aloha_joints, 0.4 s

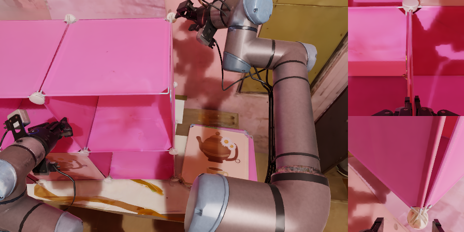R joints 86 -69 64 -129 -49 24, 777 9 724, 57 62 -54, -9 70 71, 66. L joints 77 -133 137 -147 -73 -11, 405 371 580, 81 11 -57, -13 99 0, 6. Camera 85 -34 1187, 53 6 -84, 11 -99 0
[1.342, -2.317, 2.388, -2.566, -1.273, -0.196, 0.07, 1.507, -1.196, 1.111, -2.253, -0.855, 0.420, 0.75]

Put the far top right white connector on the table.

[1.342, -2.317, 2.388, -2.566, -1.273, -0.196, 0.00, 1.546, -1.132, 1.019, -2.249, -0.881, 0.458, 0.76]
